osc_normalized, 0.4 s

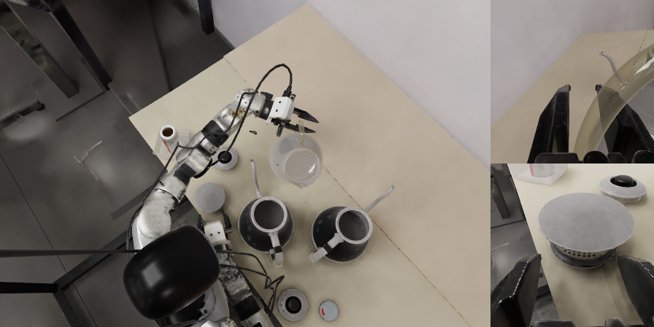R 140 132 31, 32 89 -32, 94 -34 0, 60. L 450 115 270, 59 -79 -15, -79 -52 -32, 18. Camera 102 -88 996, 21 29 -94, 81 -59 0

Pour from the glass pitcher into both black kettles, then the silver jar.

[0.000, 0.000, 0.000, 0.000, 0.000, 0.000, -0.48, -0.146, -0.147, 0.138, 0.233, -0.198, -0.278, 1.00]
